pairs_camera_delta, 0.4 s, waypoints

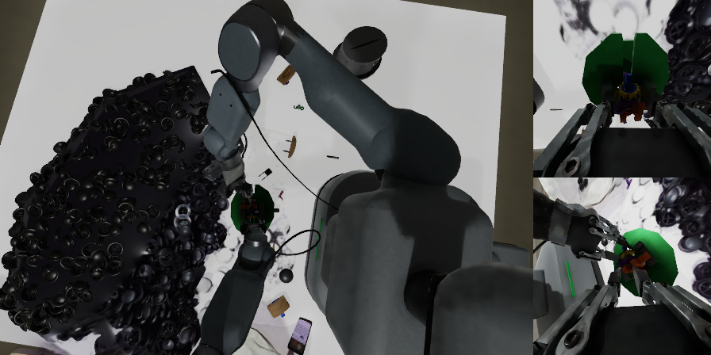R -66 92 944, 23 68 69, -70 -38 60, 23. L -57 161 1001, -10 -20 98, -100 0 -10, 40. Camera 1187, 0 -12 -99

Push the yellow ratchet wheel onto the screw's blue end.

R: position x=+0 y=+0 z=+0 rotation rx=+0.0 ry=+0.1 rz=+0.0 grip=+1 | L: position x=+0 y=-12 z=+1 grip=-40
